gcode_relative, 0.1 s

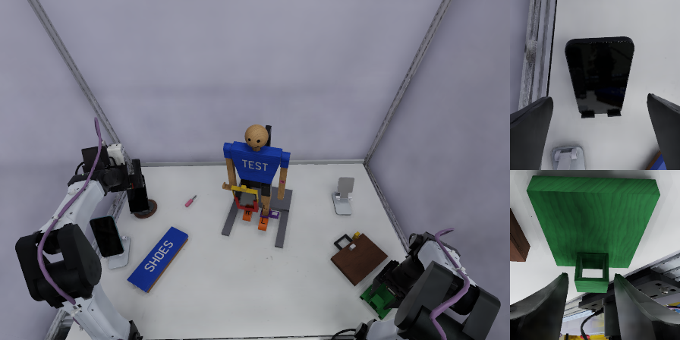R 133 -403 47, -7 11 -99, -82 -57 -1, 46. L 495 439 180, 75 12 -65, 16 -99 0, 90. Camera -79 -18 836, 69 -1 -72, -2 -100 0

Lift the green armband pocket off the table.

T1 G91 G1 X-0.4 Y0.0 Z-0.3 A0.0 B0.0 C0.0 S46.5
T2 G91 G1 X0.0 Y0.0 Z0.0 A0.0 B0.0 C0.0 S89.9
